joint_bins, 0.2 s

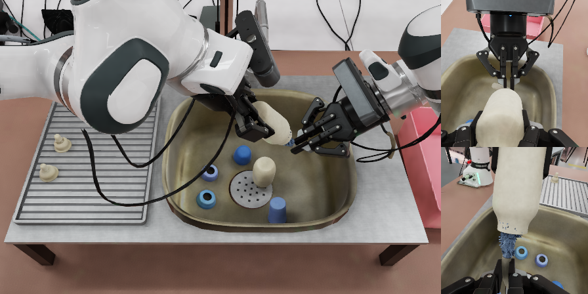R joints 38 -2 -12 -132 66 122 -126, 407 -136 279, -17 78 -60, 95 30 12, 12. L joints -11 6 -44 -113 -19 148 37, 393 -60 375, 13 -58 -81, -98 -22 0, 51. Camera -1 7 873, 56 1 -83, 2 -100 0

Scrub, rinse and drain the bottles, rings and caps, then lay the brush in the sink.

125 135 125 127 131 126 118 0 128 128 128 128 128 128 128 35
